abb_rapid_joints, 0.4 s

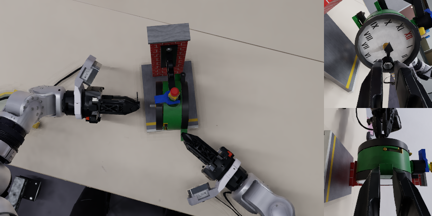R joints -10 -47 24 -3 -61 -38 -25, 247 -58 96, 49 87 3, -1 -2 100, 14. L joints -45 50 -42 26 -85 40 -59, 291 54 98, 15 -99 -5, -50 -12 86, 13. Camera 142 -30 848, 20 4 -98, 18 -98 0
T_ROB_R: MoveAbsJ [-10.2,-46.9,23.7,-2.6,-60.7,-38.0,-24.6], vmax, fine, tool0;
T_ROB_R: g_MoveTo 13.9;
T_ROB_L: MoveAbsJ [-45.3,50.4,-41.8,26.2,-85.0,39.8,-59.2], vmax, fine, tool0;
T_ROB_L: g_MoveTo 13.2;

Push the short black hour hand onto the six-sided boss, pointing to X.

T_ROB_R: g_MoveTo 0.0;
T_ROB_L: MoveAbsJ [-46.0,49.0,-42.0,26.0,-85.4,40.1,-57.7], vmax, fine, tool0;
T_ROB_L: g_MoveTo 0.0;
